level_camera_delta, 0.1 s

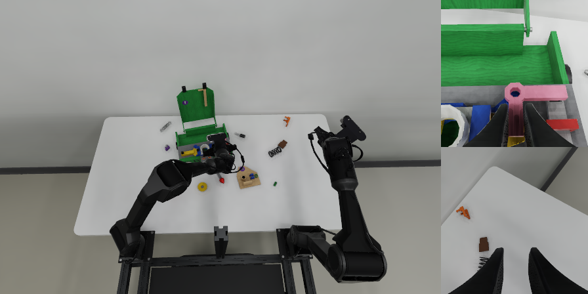R 378 668 402, 37 75 54, 61 24 -75, 20. L -8 915 543, -16 63 76, 98 -1 21, 11. Camera 991, 1 87 50, 100 -1 0

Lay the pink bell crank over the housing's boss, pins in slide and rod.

R500500500500500500501 L500504500500500500489
